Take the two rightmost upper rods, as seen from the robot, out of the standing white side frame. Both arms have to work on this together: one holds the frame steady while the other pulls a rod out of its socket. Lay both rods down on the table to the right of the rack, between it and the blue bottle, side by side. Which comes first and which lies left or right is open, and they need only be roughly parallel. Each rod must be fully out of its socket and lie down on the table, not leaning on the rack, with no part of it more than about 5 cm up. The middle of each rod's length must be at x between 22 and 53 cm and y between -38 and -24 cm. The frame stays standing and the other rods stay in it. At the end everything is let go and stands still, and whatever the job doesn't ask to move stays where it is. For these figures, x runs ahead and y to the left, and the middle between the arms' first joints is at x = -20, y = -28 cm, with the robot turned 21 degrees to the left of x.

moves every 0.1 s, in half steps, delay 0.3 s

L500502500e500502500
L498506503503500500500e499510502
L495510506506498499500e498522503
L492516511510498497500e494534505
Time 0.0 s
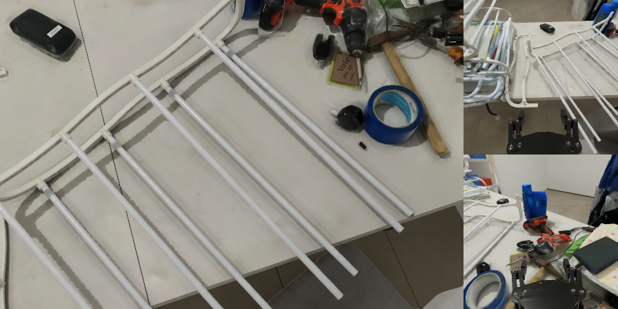C567 R597661385417528548549499587070e644651275 L445636227476560576595500530070e529599137

L490522517512498497500e491544509
L488526523514498495500e489554512
L490530535515500496500e485562517
L490534545518502496500e482568521
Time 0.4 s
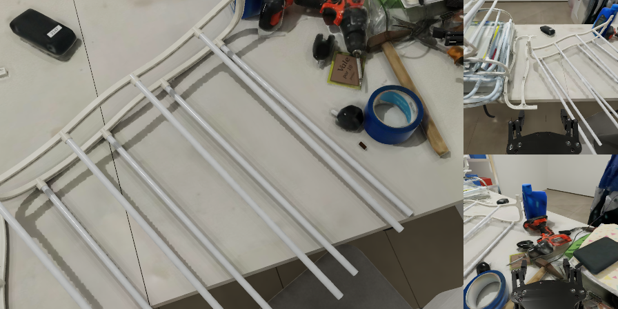C567 R597661385417528548549499587070e644651275 L444638228476558578595498531070e529602138

L492536559519504494500e477574528
L494538573519504494500e470578535
L500538589521508495500e467580543
L505536602520512497500e459580549
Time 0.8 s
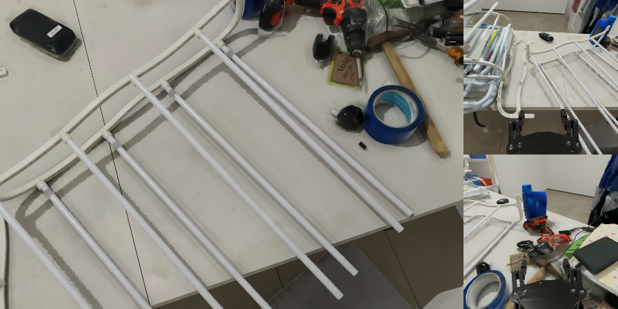C567 R597661385417528548549499587070e644651275 L442645235478549584595492530070e525616142

L512530617520516497500e452578559
L518520632518518498500e446574567
L526514642516522502500e442568574
L534504651514526505500e437560580
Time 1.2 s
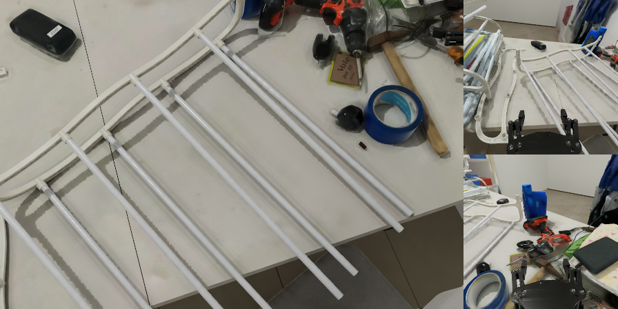C567 R597661385417528548549499587070e644651275 L442653250483541590596486524070e520629149

L542496654513528507500e432550587
L551486655509530511500e430540590
L556482654508530516500e428528593
L561474651508532520500e426516595
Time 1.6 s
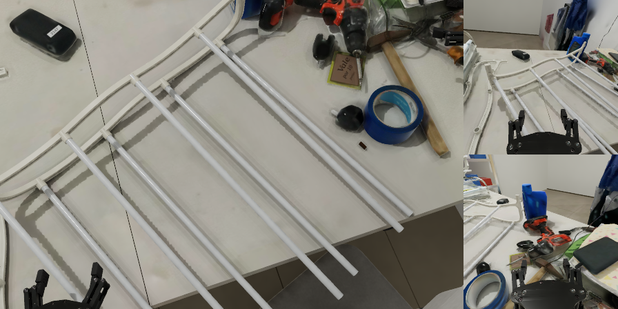C567 R597661385417528548549499587070e644651275 L448658280499531595599485506070e507643165

L564472640502532524500e426504595
L564470630500530530500e426492595
L560470618500530534500e430482590
L557474605499528536500e432472587
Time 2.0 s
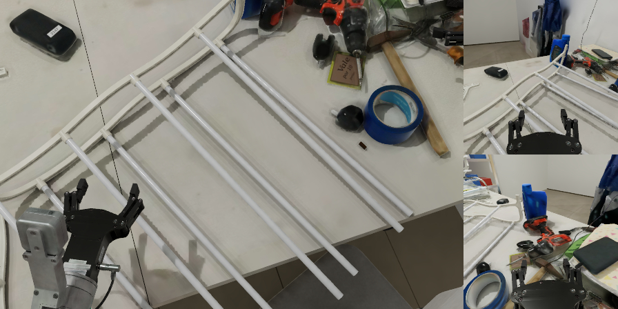C567 R597661385417528548549499587070e644651275 L460655310516528595599497485070e493648182

L548474594497526538500e436464582
L537478581495522541500e442456577
L526480570494520543500e447450570
L515482561495518541500e450446562
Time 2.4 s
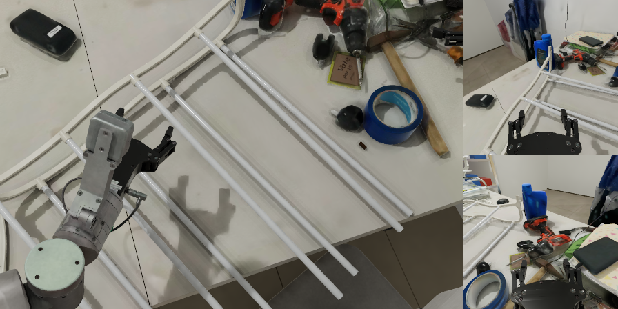C567 R597661385417528548549499587070e644651275 L471651332527535590592519466070e480645199

L504486552495514541500e456444554
L496488544495512541500e462444546
L489488536495510538500e468446541
L480486530495508534500e473448534
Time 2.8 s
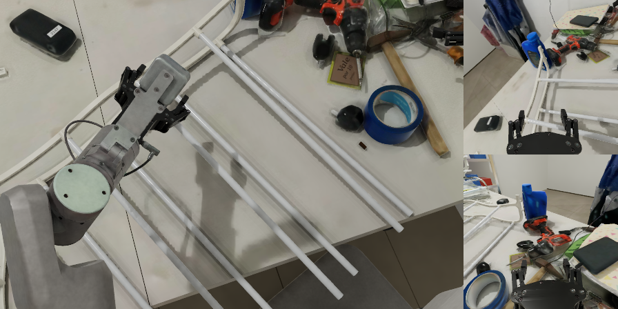C567 R597661385417528548549499587070e644651275 L476649345527546585578541453070e470635213

L478486524496506529500e477452528
L477488518496504526500e482460521
L479490515496502522500e487468515
L484492508498502516500e490476510
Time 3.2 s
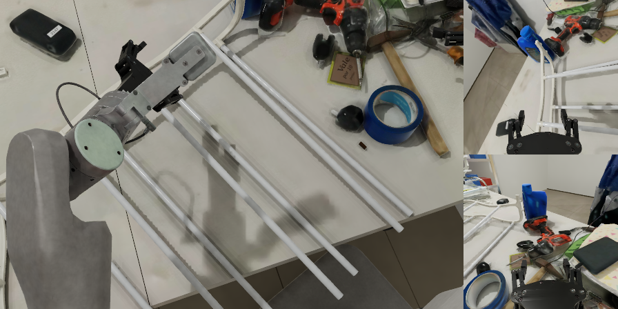C567 R597661385417528548549499587070e644651275 L475647351520554582564556447070e464626220

L489496505500500510500e495486504
L493498503e497494500
hold
hold
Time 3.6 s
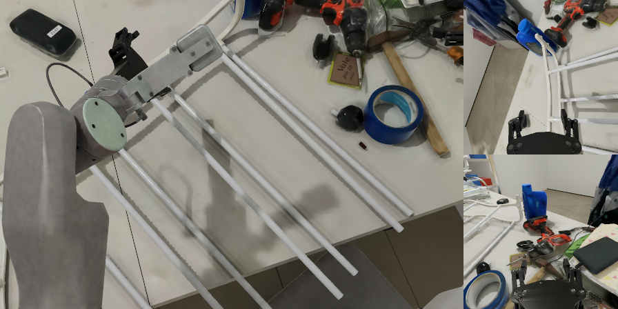C567 R597661385417528548549499587070e644651275 L471645354513559580553564444070e462620223

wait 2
L497506508e503502507
L496524526501500498500e509508521
L496548549e521518542
L500572564e531524560
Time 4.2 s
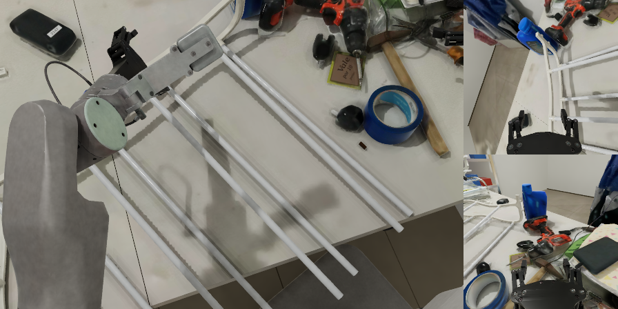C567 R597661385417528548549499587070e644651275 L470645355512559580553565445070e462619224

L508588567e539528565
L517598565e543528566
L523594554e544524559
L526580539e539518548
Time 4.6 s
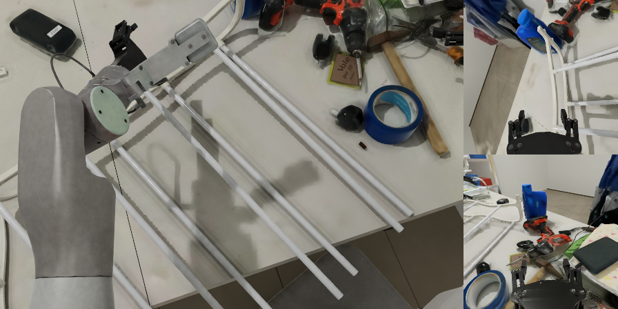C567 R597661385417528548549499587070e644651275 L469654365512557581552566446070e466622232

L521554522e527512532
L511526508e514506515
L504510501
L503504500
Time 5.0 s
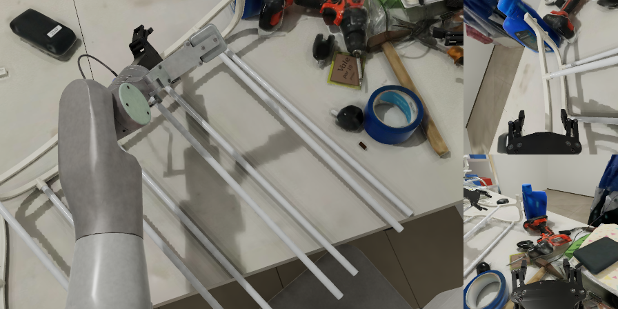C567 R597661385417528548549499587070e644651275 L472670375512558581553565446070e473626242

L503504500
L504504501
L504502501
L503502500
hold
hold
hold
hold
L503504500
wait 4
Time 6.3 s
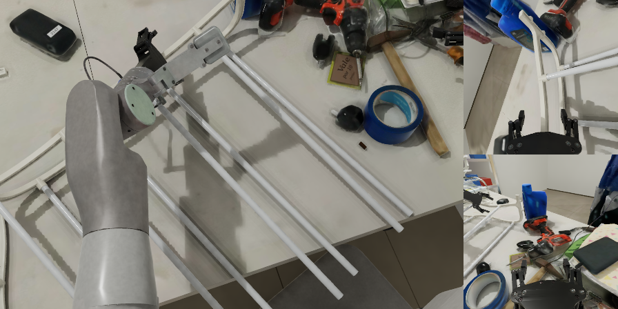C567 R597661385417528548549499587070e644651275 L473672375512558580553565445070e474627244

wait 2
L500500500499500502460
L500500500499500502460
L500498500500500500460
L500498500500500500460
L500498500500500500471
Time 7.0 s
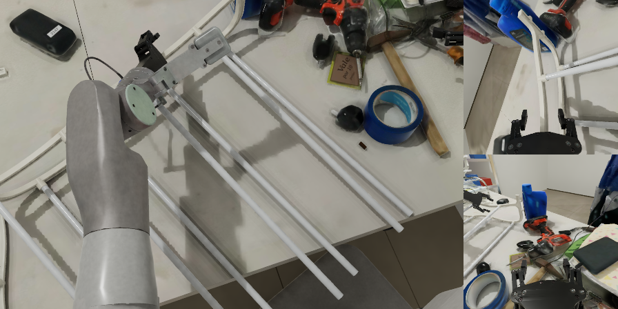C567 R597661385417528548549499587070e644651275 L473673375512558580553565445050e474627244

L500498500500500500486
L500498500500500500487
L500498500500500500487
L502498501500500500487
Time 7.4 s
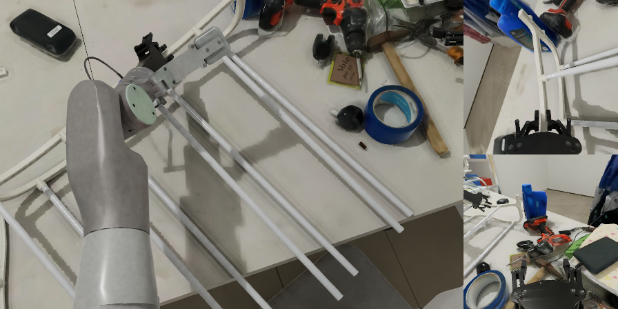C567 R597661385417528548549499587070e644651275 L473672375512558580553565445013e474627244

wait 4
R496496502e502500501
R484484505504498501500e505498506
R465468511510496503500e511496513
R447452516514494505500e516494519
R429438516517492507500e521490525
R415426512519492508500e526486529
R400420502519490511500e530484534
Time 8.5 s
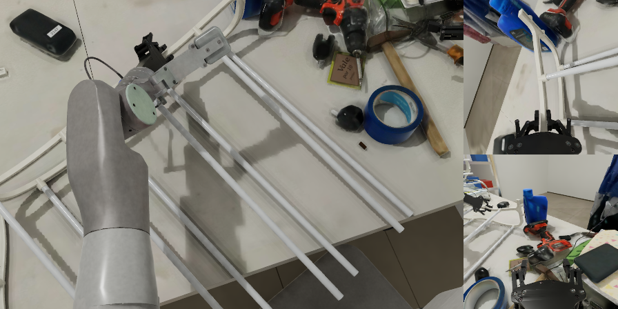C567 R594659387416526548549498587070e645651276 L473672375512558580553565445013e474627244

R389418489517488515500e532480538
R384422475511486515500e534476542
R381428463505486516500e536472546
R383436450502488518500e535470547
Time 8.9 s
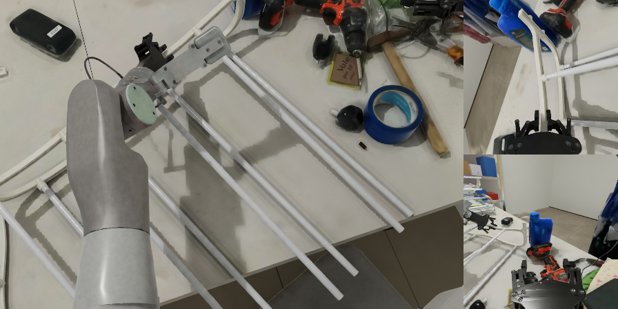C567 R578644389413514547546491588070e650649282 L473672375512558580553565445013e474627244

R390450437495488516500e536466546
R398470426487488515500e535462547
R409490421479490512500e534460549
R423512419472492504500e530456547
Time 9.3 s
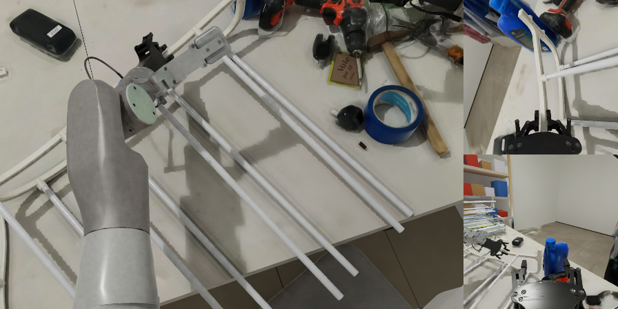C567 R553629382409498541541495591070e657643291 L473672375512558580553565445013e474627244

R437532417468496499500e529454546
R452552416465498494500e527452544
R468572415461500489500e524452542
R485586418460502483500e522452538
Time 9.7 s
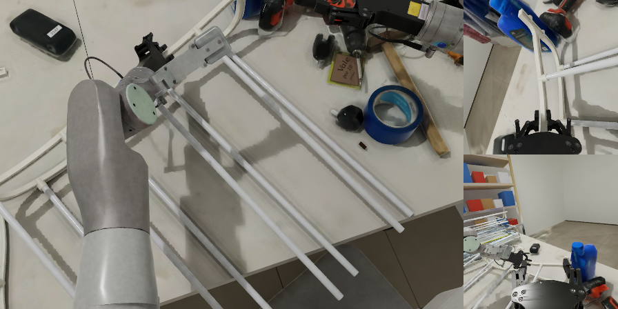C567 R537628369408498538537514592070e664635300 L473672375512558580553565445013e474627244

R501594420461504479500e519454536
R516596423463504473500e517456532
R528594427466504473500e513458527
R535586434470506473500e510462524
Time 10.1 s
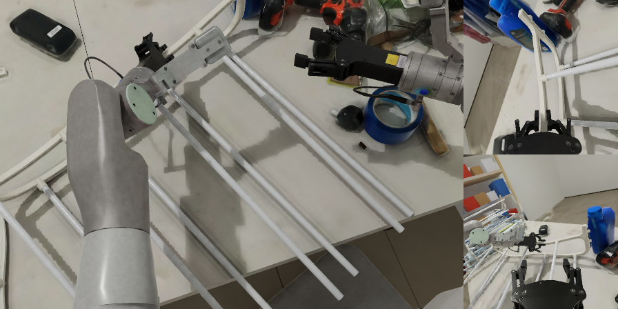C567 R532643353409516539542536583070e668626307 L473672375512558580553565445014e474627244

R539578442476506475500e508468520
R538560451481504479500e505474516
R531544463486502482500e505480511
R519526477493502490500e503488507
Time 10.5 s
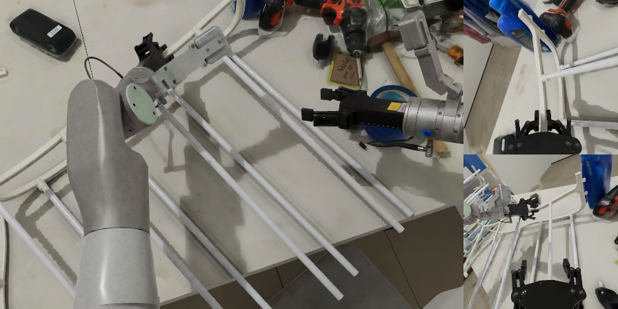C567 R538662340417542536554546571070e671619312 L473672375512558580553565445014e474627244

R508512489e500494503
hold
hold
hold
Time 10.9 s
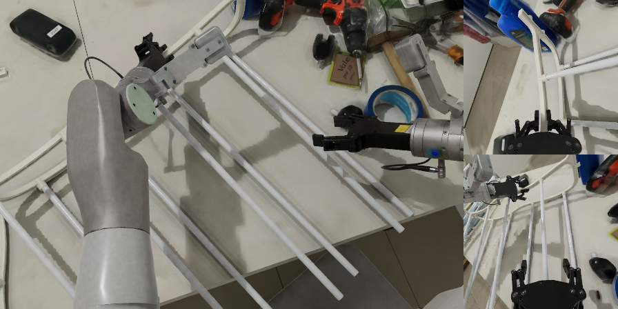C567 R543670334422553534560546565070e671615314 L473672375512558580553565445014e474627244

hold
R488518499498498503464
R478538496493498507464
R472552497490498507475
R472550497493498507493
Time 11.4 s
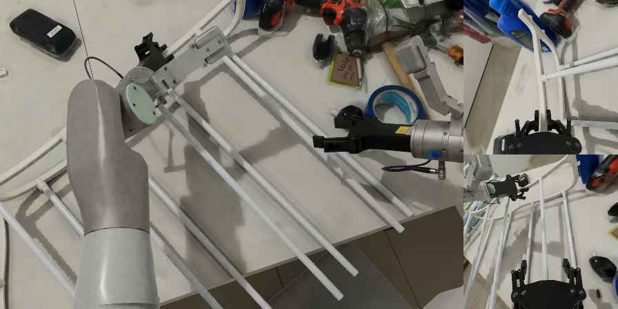C567 R543670333422552534560546566065e671616314 L473672375512558580553565445014e474627244

R481532499495500506500
R493514500496500502464
R497502500499500502464
R499500502500500500477
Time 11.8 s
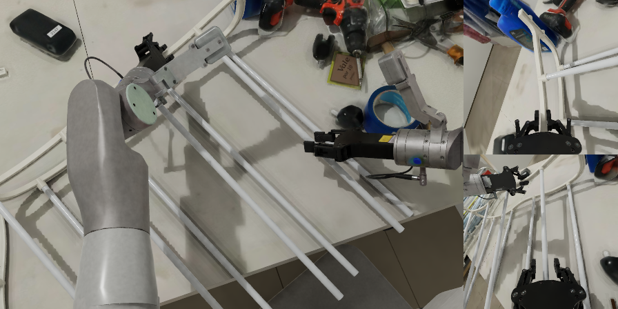C567 R539678333419551530556552565035e668623311 L473672375512558580553565445014e474627244

R499500502500500500490
R499500502500500500490
R499500502500500500490
R506500495
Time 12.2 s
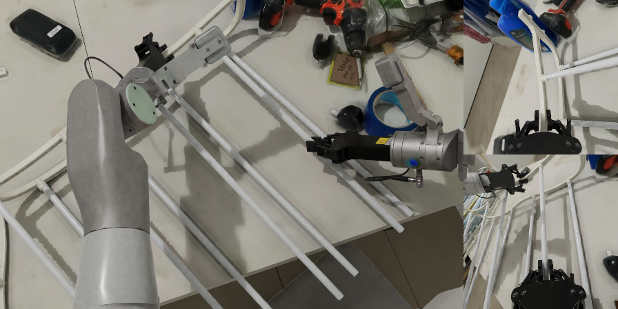C567 R538680332419550529556553564011e668624311 L473672375512558580553565445014e474627244

R511502488
R517504480
R519506477 L496502499
R514506478 L493502500
R512510477 L488500499
R513512475 L486500499
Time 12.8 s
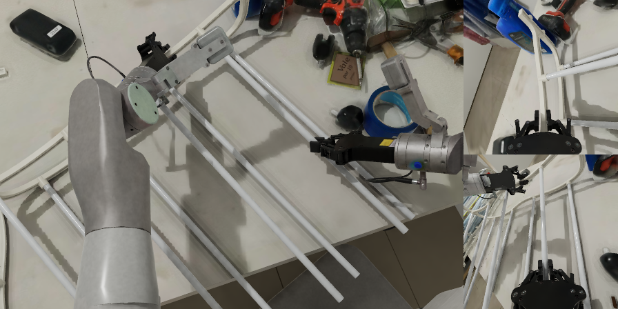C567 R539679332419549531556553564011e669623310 L474672375513559580552564444014e474627244

R514512473 L486500499
R516514472 L484500498
R512506484 L496500499
R511504485
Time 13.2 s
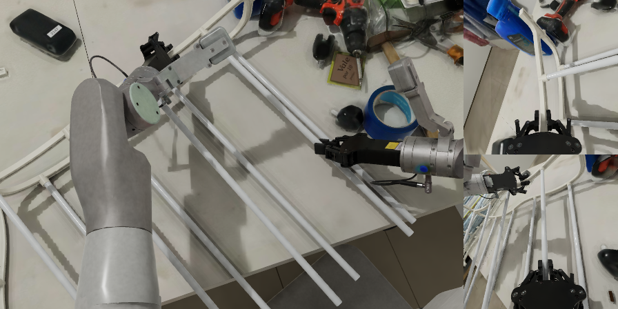C567 R541680330419549531556553564011e670621310 L475672375513558580552564444014e474627244

R507502490
R503502492
hold
hold
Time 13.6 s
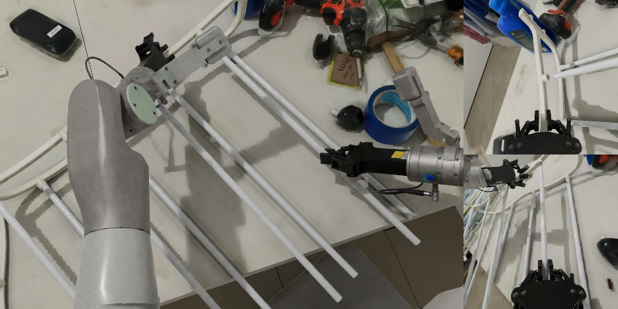C567 R543681327419550530556553564011e671620310 L473672375512558580553565445014e474627244

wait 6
R522500521505500486490
R545500540509500474490
R554498554513498468490
R556498553515496466490
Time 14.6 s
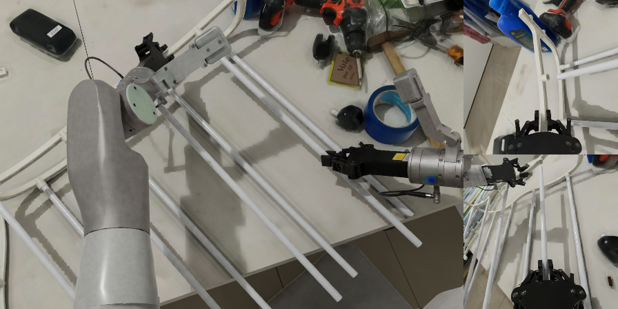C567 R544681326419550529556553564011e672619310 L473672375512558580553565445013e474627244

R554494554515496469490
R553492556515494469490
R554492559516494467490
R550490564516494467490
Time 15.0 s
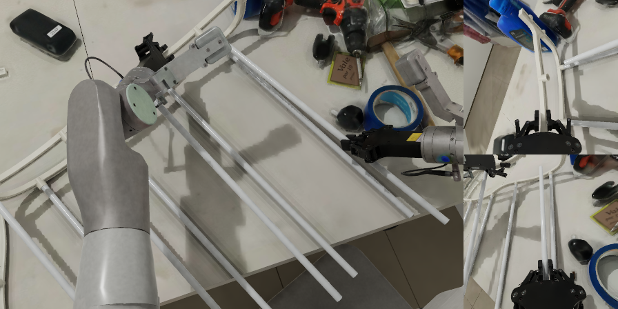C567 R555682335432565533565534568011e673608317 L473672375512558580553565445013e474627244

R531494567514494471490
R513496574513496472490
R480500575509500484490
R452502569508500496490
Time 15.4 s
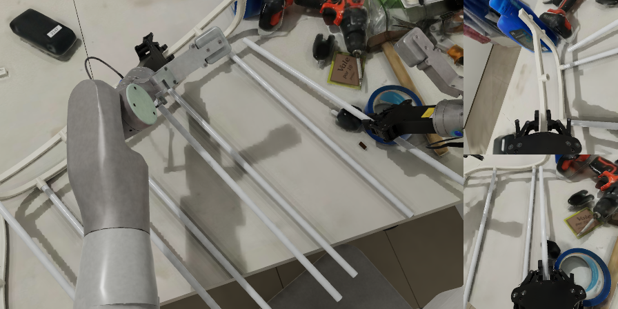C567 R565682345447577536567512573011e672599323 L473672375512558580553565445013e474627244

R451504554
R448504548
R442508552505502504490
R437508553505504506490
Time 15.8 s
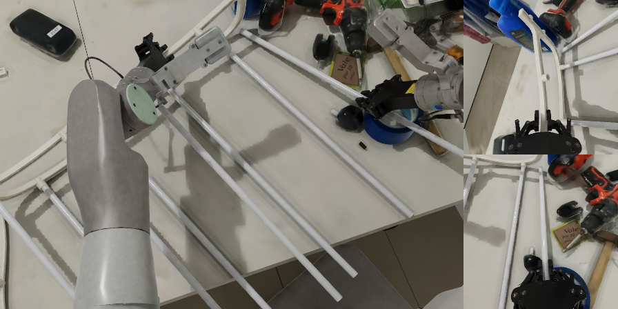C567 R563683357455580539566500575011e668610322 L473672375512558580553565445013e474627244

R438506551503504507490
R438504554
R442502557502502504490
R440500555
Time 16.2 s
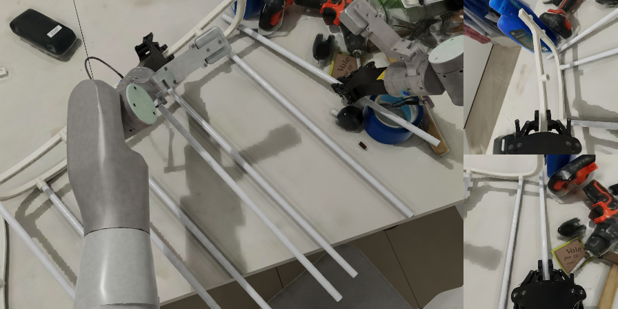C567 R553686367454579542567500574011e659623323 L473672375512558580553565445013e474627244

R440500555502500504490
R439498557
R442500557503502502490
R442500557
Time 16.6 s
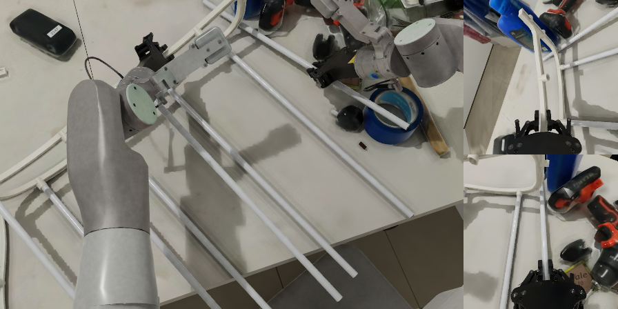C567 R542688376453578543567500574011e648630326 L473672375512558580553565445013e474627244

R441502554502502504490
R443512555505500506490
R446524550510498510490
R466522530505498506490
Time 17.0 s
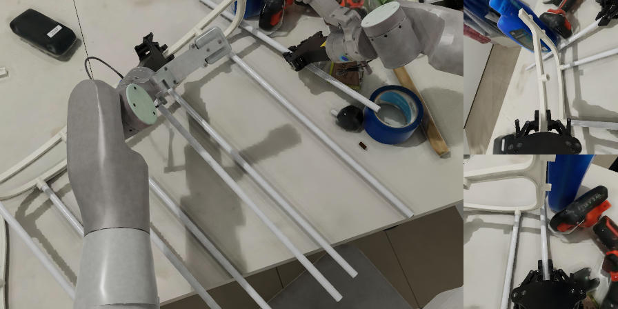C567 R531689387452576544568500574011e637633330 L473672375512558580553565445013e474627244

R474520506504492505490
R468520497505486506490
R477520494502490504490
R487510498500496500490
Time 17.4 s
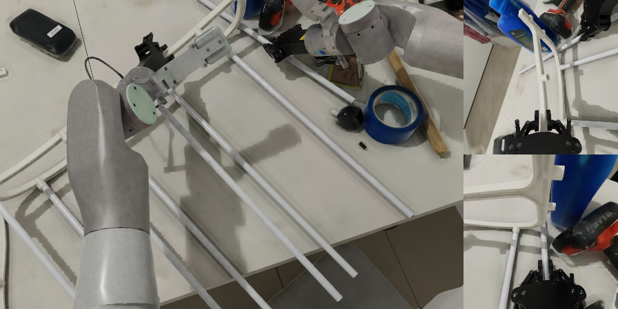C567 R522693394447572546566500575011e629634332 L473672375512558580553565445013e474627244

R493502503500498500514
R496502502500498500507
R500502503500500500505
R503504502
